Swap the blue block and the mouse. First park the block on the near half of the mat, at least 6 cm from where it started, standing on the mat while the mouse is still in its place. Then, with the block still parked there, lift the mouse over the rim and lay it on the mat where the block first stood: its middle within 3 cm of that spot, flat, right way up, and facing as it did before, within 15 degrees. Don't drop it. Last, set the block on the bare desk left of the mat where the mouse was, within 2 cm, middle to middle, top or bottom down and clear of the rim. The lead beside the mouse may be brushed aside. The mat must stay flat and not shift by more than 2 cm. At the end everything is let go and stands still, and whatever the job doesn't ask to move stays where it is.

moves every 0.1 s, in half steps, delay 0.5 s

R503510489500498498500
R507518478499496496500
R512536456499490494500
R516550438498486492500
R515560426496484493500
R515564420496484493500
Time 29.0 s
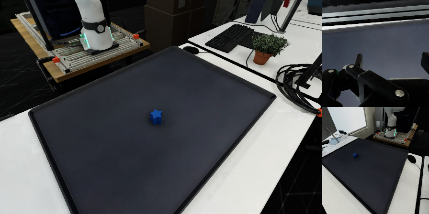C546 R477517401475595518578509562088e414446480

R513564419496482491500
R513564419496482491500
R511562421496482491500
R512562423496482491500
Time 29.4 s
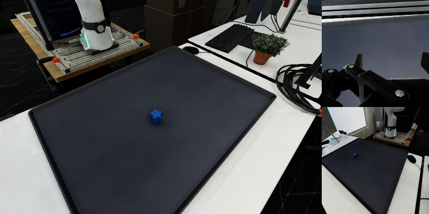C546 R480523395478596516576506565088e416446476

R512564423494482491500
R512564425494482491500
R512566425496482491500
R513568427496482491500
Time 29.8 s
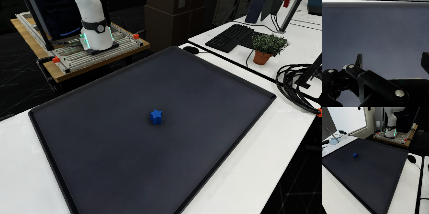C546 R483532385481597513571504571088e420447470

R513568427496482491500
R515568428496484491500
R518568430498484490500
R520570431497484488500
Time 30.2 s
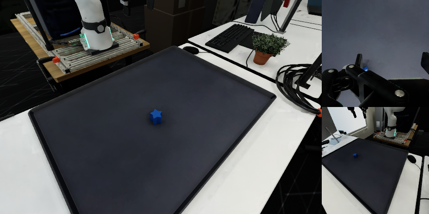C546 R485542375485598509565503576088e425448464

R520570431497482488500
R520572431497482488500
R521572433497484488500
R521574433497484488500
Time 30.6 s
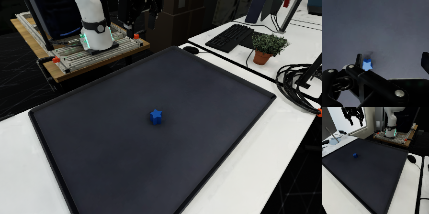C546 R487553366487599506559503581088e429450458

R519576436497484486500
R520578438497482486500
R518580440497484488500
R519580442497484488500
